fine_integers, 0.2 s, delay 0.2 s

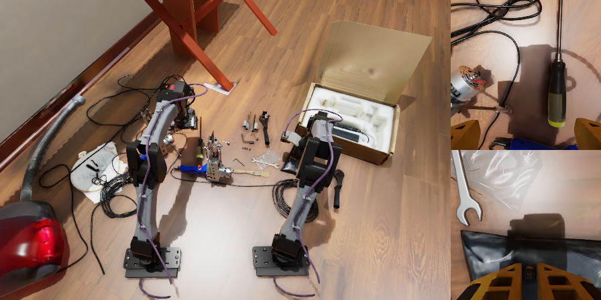R 415 -336 54, 13 31 -94, 89 -46 -2, 7. L 495 137 154, 28 2 -96, 4 -100 -1, 65. Camera -180 -48 981, 56 1 -83, -1 -100 -2
41540,-33550,5395,-24869,-15142,-4144,693,49451,13670,15443,-30983,-583,-4399,6521

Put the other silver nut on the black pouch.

41732,-35549,7594,-25207,-15024,-4612,0,49455,13671,15454,-30969,-566,-4423,6540
